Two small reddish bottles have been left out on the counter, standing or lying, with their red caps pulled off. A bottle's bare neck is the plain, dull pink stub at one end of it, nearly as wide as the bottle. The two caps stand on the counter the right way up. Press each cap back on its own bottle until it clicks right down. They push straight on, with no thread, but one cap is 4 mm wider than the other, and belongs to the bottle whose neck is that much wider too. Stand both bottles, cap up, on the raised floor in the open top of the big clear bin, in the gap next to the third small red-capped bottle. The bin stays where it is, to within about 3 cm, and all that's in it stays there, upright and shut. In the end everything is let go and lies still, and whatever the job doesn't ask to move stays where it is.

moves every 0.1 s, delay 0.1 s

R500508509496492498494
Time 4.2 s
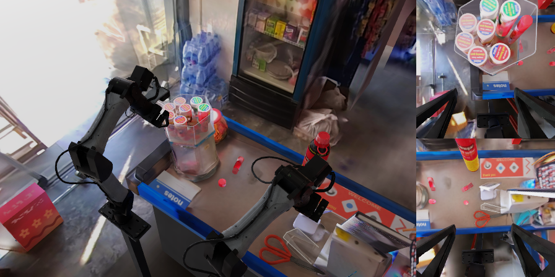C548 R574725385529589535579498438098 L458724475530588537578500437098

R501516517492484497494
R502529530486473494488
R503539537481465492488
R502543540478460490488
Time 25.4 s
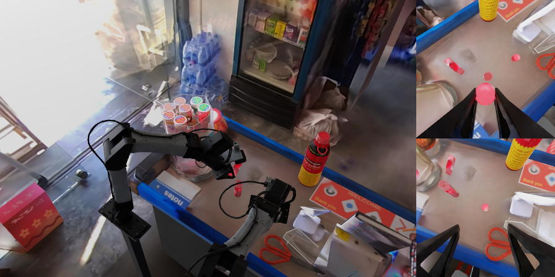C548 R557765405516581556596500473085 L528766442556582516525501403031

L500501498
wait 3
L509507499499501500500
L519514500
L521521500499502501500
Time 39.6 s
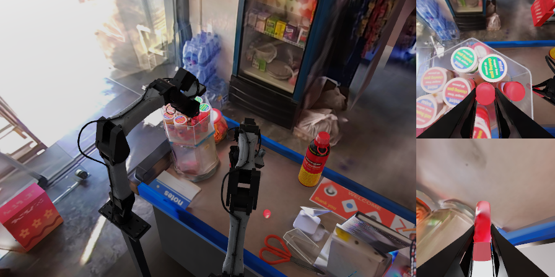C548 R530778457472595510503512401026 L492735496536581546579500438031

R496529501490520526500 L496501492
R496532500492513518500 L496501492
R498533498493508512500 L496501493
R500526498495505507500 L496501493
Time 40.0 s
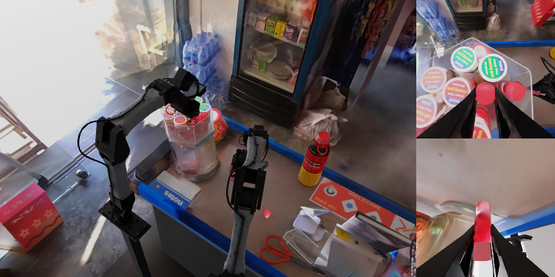C548 R528785457455589509488504401026 L492735496536581546579500438031

R503520498497503504500 L496501492
R505516498497503503500 L496501492
R505514497497503502500 L496501493
R505512498497503502500 L496501493
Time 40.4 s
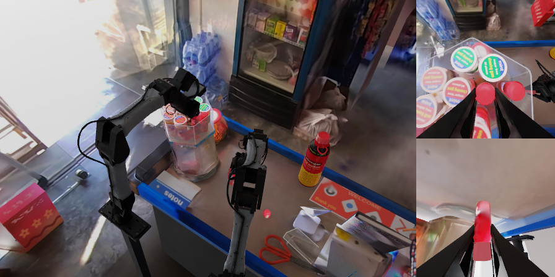C548 R527788457454588509487504401026 L492735496536581546579500438031

R505511497497503502500 L496501492
R505509498497503502500 L496501492
R506509498497503502500 L496501493
R506508498497502502500 L496501492
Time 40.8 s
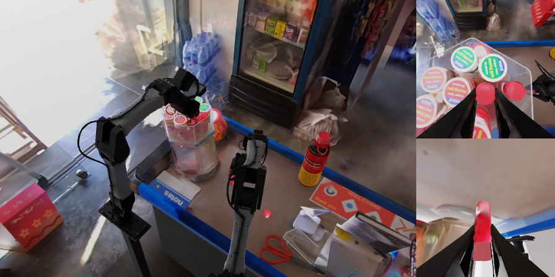C548 R527789457454588509487503401026 L492735496536581546579500438031

R506508498497502502500 L496502492
R506508499498502502500 L496501493
R506507499498502502500 L496501492
R505507498498502502500 L496501493
R506507498498502502500 L496501492
R506507498497502502500 L496501492
R506507498498502502500 L496501492
R506507499498502502500 L496501493
R506507498498502502500 L496501492
R506507498498502502500 L497501494
R506507498497502502500 L497502494
R506507498498502502500 L497503494
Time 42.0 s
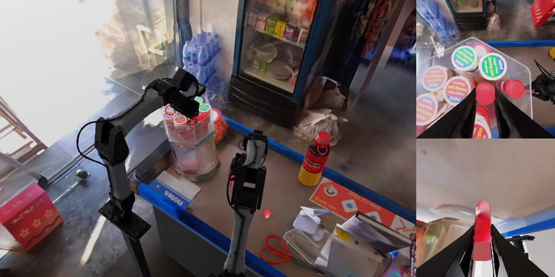C548 R527789457454588509487503401026 L491735495536581546579500438031

R506507499498502502500 L497502495
R506507498497502502500 L498501495
R506507498498502502500 L498501495
R506507499498502501500 L498501495
R506507498498502502500 L498501495
R506507498498502502500 L498501495
R506507498497502502500 L498501495
R506507498497502502500 L498501495
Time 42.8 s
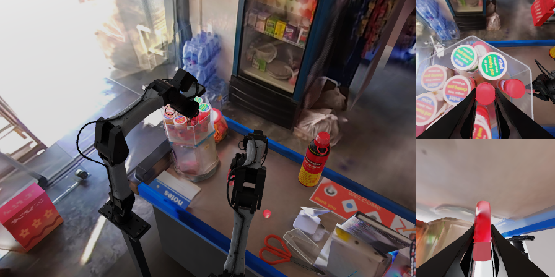C548 R527789457453588509487503401026 L491735495536581546579500438031

R507507499498502501500 L499501496
R507507500498502501500 L499501497
R506507499498502501500 L500501498
R506507499498502501500 L500501498
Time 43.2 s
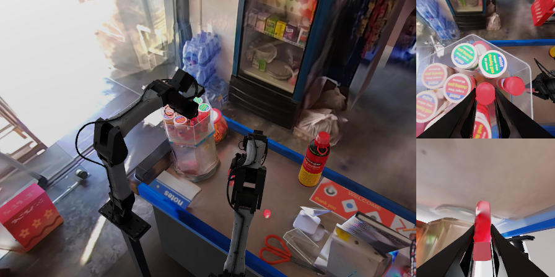C548 R527789457453588509487503401026 L490735494536581546579500438031

R506507498498502502500
R506509498498502502500
R506511498498502501500
R506511498498502501529 L500501499499500500514
R506509498497502502530 L500501499499500500507
R506508498497502501516
R507508498498502501500
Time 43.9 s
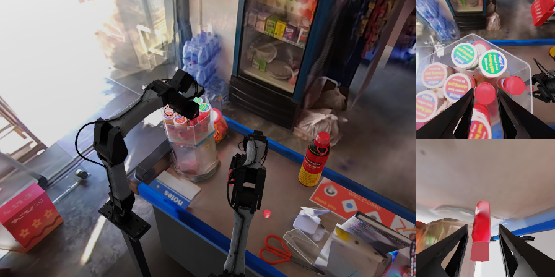C548 R527790457453588509487503401054 L490735494536581546579500438039

R507508499498502501500
R506508498497502501500
R506508498497502501500
R510494497497502501531
R514480497498502501531
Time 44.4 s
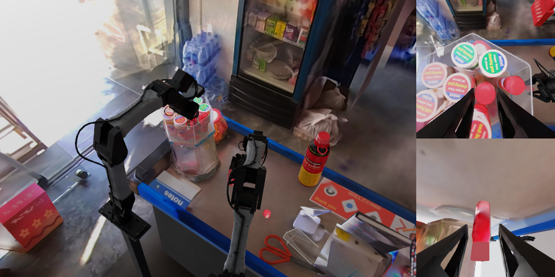C548 R527790457453588508487502401063 L490735494535582546579500438038

R521461499500502501514 L501486501
R526449499 L503472503
R527449489510495496500 L508450502502501499500
R526455479518487492500 L512442499503502498500
